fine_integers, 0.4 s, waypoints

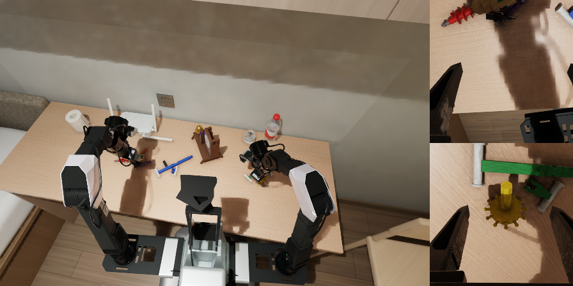R 325 -216 90, 29 0 -96, 74 -64 22, 71. L 328 348 172, 26 3 -97, -28 -95 -11, 94. Camera -130 -29 989, 56 2 -83, 5 -100 2
32485,-21579,9004,27090,12698,3957,7118,32791,34824,17234,-30113,4606,-3855,9400

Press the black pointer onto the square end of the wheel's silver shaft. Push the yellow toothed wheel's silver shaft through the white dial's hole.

32524,-21563,9043,27087,12706,3916,7008,37295,36923,6509,-30580,5649,2292,9400
